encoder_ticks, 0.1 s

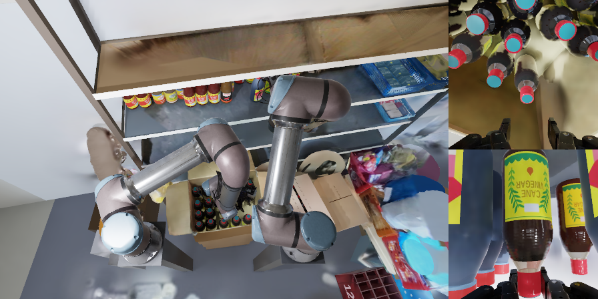R joints 80 -41 104 -234 -81 -1, 793 -272 160, 99 -3 -15, 3 100 0, 28. L joints 28 -11 108 -194 -118 76, 240 -137 -350, -37 -32 -87, 65 -76 1, 48. Camera -144 -10 980, 50 -1 -87, -1 -100 0
2960,1577,3233,-609,1122,2042,28,2363,1921,3274,-157,701,2916,48

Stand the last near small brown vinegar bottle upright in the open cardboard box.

2946,1546,3310,-660,1150,2038,0,2394,1851,3335,-144,696,2919,58
